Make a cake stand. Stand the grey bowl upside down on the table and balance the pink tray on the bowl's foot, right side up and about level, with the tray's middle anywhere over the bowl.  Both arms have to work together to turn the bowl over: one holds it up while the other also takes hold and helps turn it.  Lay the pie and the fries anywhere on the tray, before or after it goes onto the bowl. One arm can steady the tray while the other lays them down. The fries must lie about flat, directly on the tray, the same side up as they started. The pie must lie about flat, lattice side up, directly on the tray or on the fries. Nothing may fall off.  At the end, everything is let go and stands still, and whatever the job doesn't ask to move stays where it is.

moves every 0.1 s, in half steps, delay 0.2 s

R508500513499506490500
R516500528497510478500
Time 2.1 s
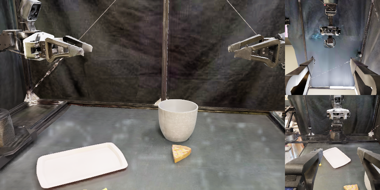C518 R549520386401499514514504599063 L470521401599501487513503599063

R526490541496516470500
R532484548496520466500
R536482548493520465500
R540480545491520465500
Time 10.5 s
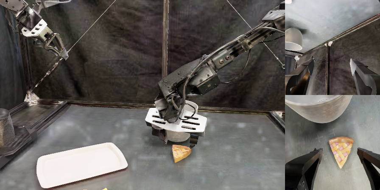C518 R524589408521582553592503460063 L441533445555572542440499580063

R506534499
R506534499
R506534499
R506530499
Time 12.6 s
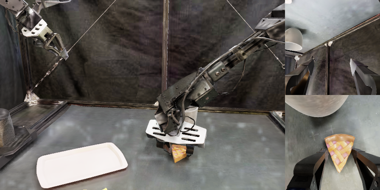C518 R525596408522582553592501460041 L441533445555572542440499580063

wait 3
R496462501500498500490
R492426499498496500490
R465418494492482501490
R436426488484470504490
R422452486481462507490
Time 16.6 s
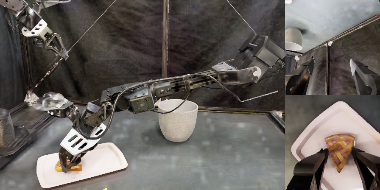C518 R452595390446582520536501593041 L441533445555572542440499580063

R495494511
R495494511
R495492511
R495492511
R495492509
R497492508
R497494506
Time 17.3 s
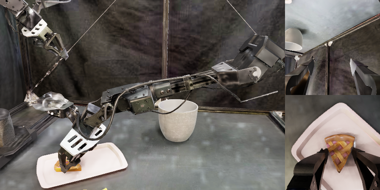C518 R452595390446582520536501593041 L441533445555572542440499580063

R497492506
R499492506
R499492504
R498494502
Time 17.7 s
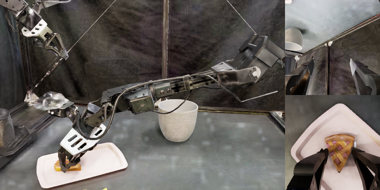C518 R452595391446582520536502593041 L441533445555572542440499580063

R497492494
R499496490
R497496492
R499496492
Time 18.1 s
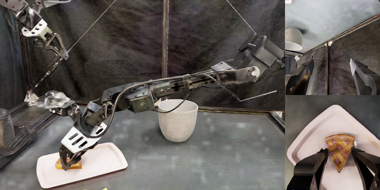C518 R452595393446582520537502593041 L441533445555572542440499580063

R499496492
R499496494
R497496494
R497496494500498500522
R498496496500498500522
R498496496500500500519
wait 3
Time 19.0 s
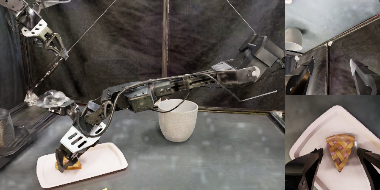C518 R452594392446582520537502593062 L441533445555572542440499580063

hold
R502504502
R502504500
R502476500
R502446498
R516426472499490496500
R531412447499482492500
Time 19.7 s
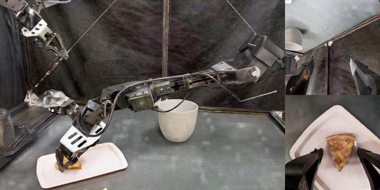C518 R452594392448583520537501593062 L441533445555572542440499580063

R543430430497478490500
R550462423496476488500
R548482433496480488500
R545484440497480490500
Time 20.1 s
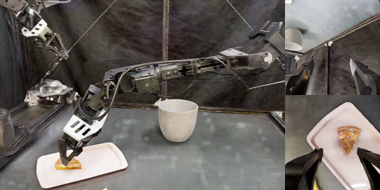C518 R458584382451586513525500597062 L441533445555572542440499580063

R543486446497482490500
R538482453495484493500
R533484459495488495500
R521486475498492498500
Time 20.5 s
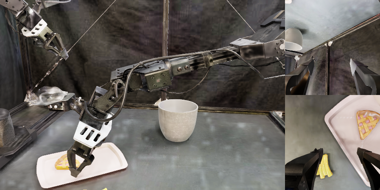C518 R466584371455589506514500599062 L441533445555572542440499580063

R518486480498494498500
R518488482498494498500
R518488482498494498500
R516484482498494500500
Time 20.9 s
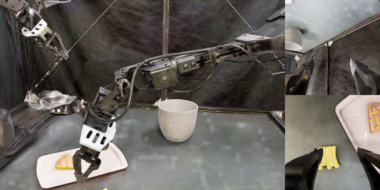C518 R469584367457590503509501600062 L441533445555572542440499580063

R514486484500494500500
R512486486500494500500
R514488484
R513486488498496500500
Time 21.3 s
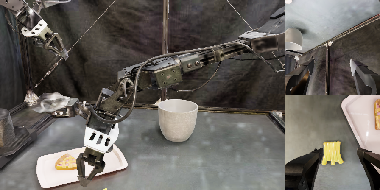C518 R471584364458591501506501600062 L441533445555572542440499580063

R509486493
R506486497
R502486500
R502486500
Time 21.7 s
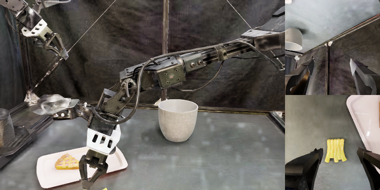C518 R472584363459591500504501600062 L441533445555572542440499580063

R502486500
R504492501
R502496502
hold
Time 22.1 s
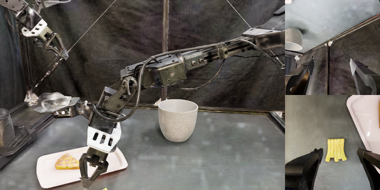C518 R472582363458591500504502600062 L441533445555572542440499580063

hold
hold
R498520496
R495542491
R496544488500498498500
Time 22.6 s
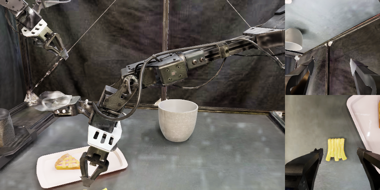C518 R472582362458591500504502600062 L441533445555572542440499580063

R501556490
R505560491
R505560493
R505552493
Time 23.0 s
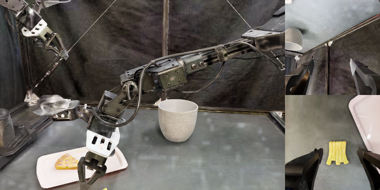C518 R471585362456590499503502600062 L441533445555572542440499580063

R505548493
R505546495
R507548495
R508548497
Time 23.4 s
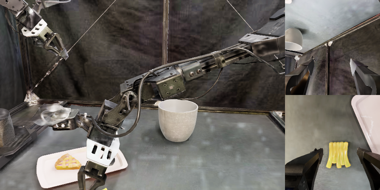C518 R471589361456590499502502600062 L441533445555572542440499580063

R506546497
R508544497501502494500
R508538497501502494500
R510534497501500494500
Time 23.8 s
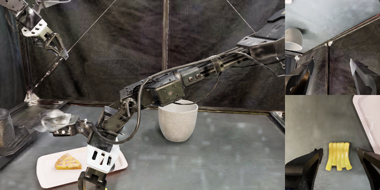C518 R471592361456590499502502600062 L441533445555572542440499580063

R508530497
R508530497
R506528497
R506528497
R506520497
